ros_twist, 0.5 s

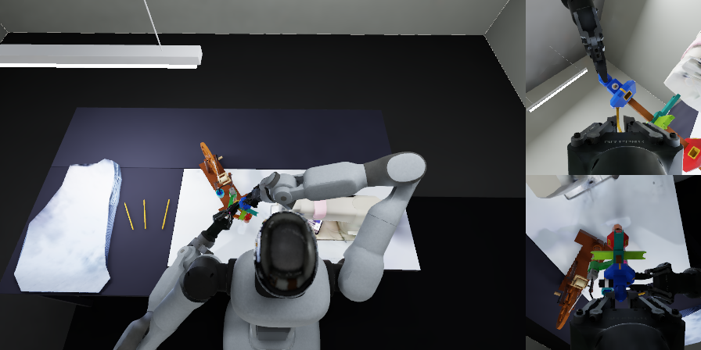R 334 122 350, 25 48 -84, -90 43 -2, 19. L 342 159 288, 72 -65 23, -27 -58 -77, 11. Camera -170 42 1427, 50 1 -87, 1 -100 0

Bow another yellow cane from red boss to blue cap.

right_twist: {linear: {x: 0.000, y: 0.000, z: 0.000}, angular: {x: 0.00, y: 0.00, z: 0.00}}
right_gripper: {position: 0.000}
left_twist: {linear: {x: -0.022, y: 0.030, z: -0.016}, angular: {x: 0.03, y: 0.01, z: -0.02}}
left_gripper: {position: 0.013}
